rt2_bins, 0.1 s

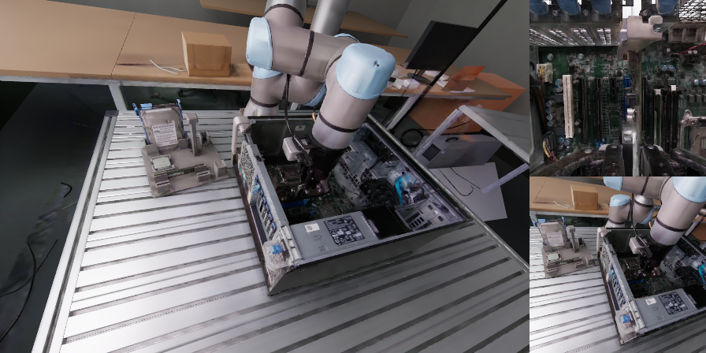R 458 -35 104, -3 3 -100, -100 1 3, 16. Camera 722 -295 496, -60 32 -73, 29 94 18

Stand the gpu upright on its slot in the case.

0 128 125 124 128 128 128 254
